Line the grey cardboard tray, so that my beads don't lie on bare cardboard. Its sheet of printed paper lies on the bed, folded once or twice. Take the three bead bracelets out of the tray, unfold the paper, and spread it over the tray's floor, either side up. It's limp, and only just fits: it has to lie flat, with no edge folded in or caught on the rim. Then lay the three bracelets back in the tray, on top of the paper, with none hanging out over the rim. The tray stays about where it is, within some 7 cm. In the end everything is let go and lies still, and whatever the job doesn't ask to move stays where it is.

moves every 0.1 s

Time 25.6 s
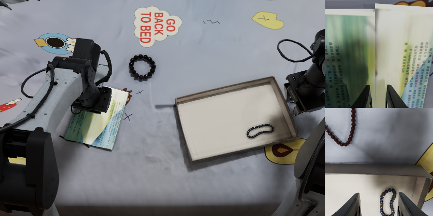C564 R585695343498600498528499404038 L453705348502599514598501481018

R469501485
R465501482
R470500486
R475501489
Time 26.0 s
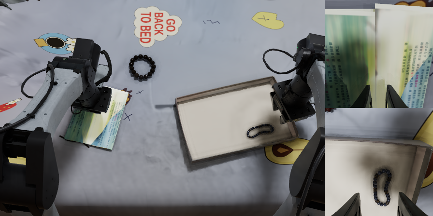C564 R576696337499600498528499404038 L453705348502599514598501481018

R479502490
R481502492
R484501494
R487501495
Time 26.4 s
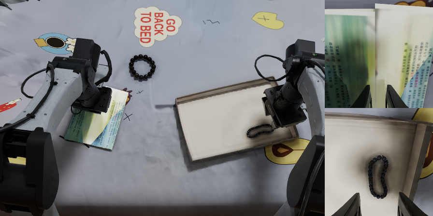C564 R571697334499600498527498404038 L453705348502599514598501481018

R488501495
R489501496
R489501496
R489501496
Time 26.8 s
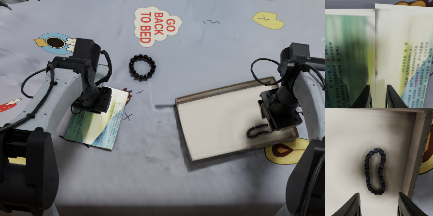C564 R568698333499600498527498404038 L453705348502599514598501481018

R490500497
R493499499
R495499500
R496499500
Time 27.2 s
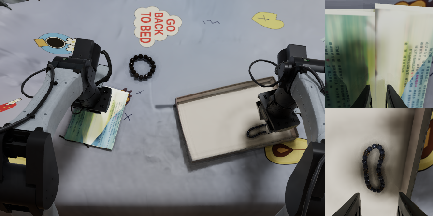C564 R567698332499600498527498404038 L453705348502599514598501481018

R496499500
R496499501
R497499501
hold
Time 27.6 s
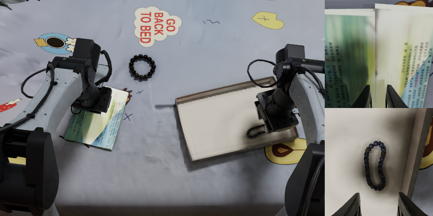C564 R566698332499600499527499404038 L453705348502599514598501481018

hold
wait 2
R501511502500501500500 L501504501
R501520503 L502507501
R501525502499502500500 L503509500
